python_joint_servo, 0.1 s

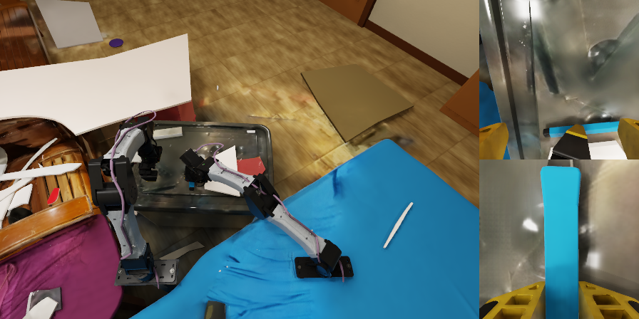R joints 52 165 146 -40 2 51, 409 193 472, 35 38 -86, 6 -92 -38, 22. L joints 2 115 92 -66 0 -87, 380 324 590, 0 0 -100, 100 -1 0, 80. Camera -163 15 1471, 55 -4 -83, -3 -100 2
right.servo_j([0.900, 2.882, 2.540, -0.692, 0.034, 0.894])
right.gripper.move(0.022)
left.servo_j([0.044, 2.009, 1.597, -1.160, 0.003, -1.520])
left.gripper.move(0.080)

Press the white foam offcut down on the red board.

right.servo_j([0.897, 2.880, 2.541, -0.696, 0.035, 0.899])
right.gripper.move(0.000)
